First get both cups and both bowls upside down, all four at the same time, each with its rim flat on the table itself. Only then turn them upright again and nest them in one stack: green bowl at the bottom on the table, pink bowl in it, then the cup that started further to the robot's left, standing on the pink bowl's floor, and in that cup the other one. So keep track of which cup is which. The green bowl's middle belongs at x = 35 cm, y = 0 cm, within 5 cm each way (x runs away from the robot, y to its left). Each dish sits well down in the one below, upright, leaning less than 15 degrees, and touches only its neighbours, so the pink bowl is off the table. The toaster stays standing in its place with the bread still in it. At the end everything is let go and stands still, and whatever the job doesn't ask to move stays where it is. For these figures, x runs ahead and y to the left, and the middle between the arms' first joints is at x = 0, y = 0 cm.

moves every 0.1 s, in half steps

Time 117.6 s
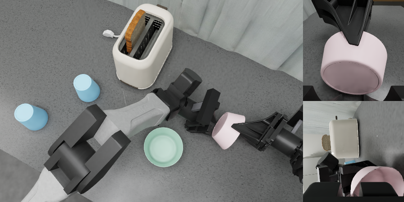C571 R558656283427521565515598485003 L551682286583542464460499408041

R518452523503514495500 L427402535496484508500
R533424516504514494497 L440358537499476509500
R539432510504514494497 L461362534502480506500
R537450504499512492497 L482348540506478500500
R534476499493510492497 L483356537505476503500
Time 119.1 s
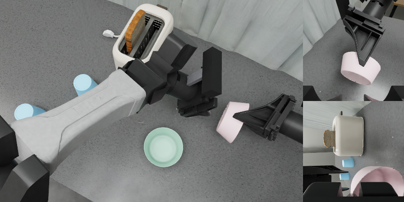C571 R554637285429538559536592485003 L540640291584553487488494401041

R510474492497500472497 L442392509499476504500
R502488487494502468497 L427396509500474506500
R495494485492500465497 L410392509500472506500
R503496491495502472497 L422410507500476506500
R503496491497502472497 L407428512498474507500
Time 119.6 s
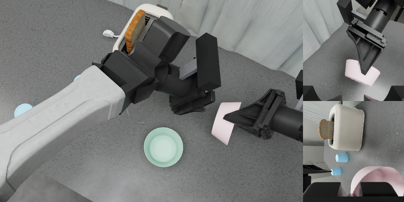C571 R546633283432551553552584485003 L533627291583555495497495400041

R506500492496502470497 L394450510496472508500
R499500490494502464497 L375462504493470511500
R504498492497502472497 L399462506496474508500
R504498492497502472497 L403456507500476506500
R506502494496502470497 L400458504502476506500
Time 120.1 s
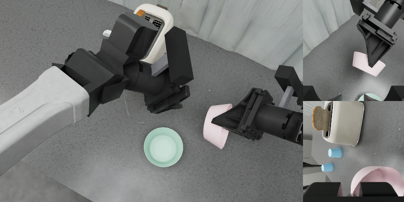C571 R539633280438562548565575487003 L519625291580559502508493401041

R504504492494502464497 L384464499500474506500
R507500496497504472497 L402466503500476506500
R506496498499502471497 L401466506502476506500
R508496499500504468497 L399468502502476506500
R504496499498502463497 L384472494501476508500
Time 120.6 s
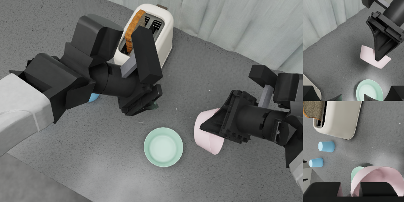C571 R532634277446574541577563488003 L504624291577563510520492402041

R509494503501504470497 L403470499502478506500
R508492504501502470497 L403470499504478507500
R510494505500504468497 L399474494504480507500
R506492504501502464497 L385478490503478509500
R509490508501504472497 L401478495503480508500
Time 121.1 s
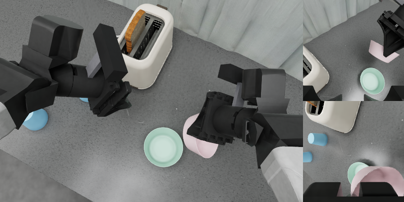C571 R524635274457583535587549492003 L488623292573566519532492405041

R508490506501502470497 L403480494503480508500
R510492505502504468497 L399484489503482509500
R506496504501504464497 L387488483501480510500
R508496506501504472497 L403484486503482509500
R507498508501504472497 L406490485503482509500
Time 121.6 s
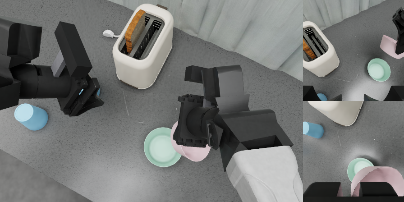C571 R516634271468590531594534499003 L473623293568568526542493410041

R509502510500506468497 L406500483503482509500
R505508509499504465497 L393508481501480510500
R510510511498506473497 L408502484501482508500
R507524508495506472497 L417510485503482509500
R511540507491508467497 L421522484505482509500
